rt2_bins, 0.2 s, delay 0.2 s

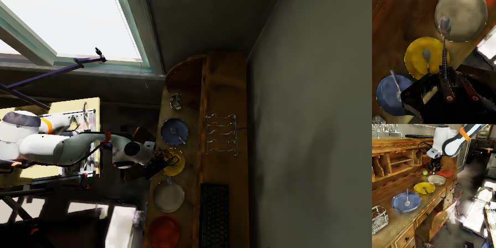R 571 -246 182, 20 -18 -96, -89 -45 -10, 15. Camera 739 -320 1270, 3 28 -96, 99 -13 0

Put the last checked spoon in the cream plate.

0 122 113 125 123 127 135 254
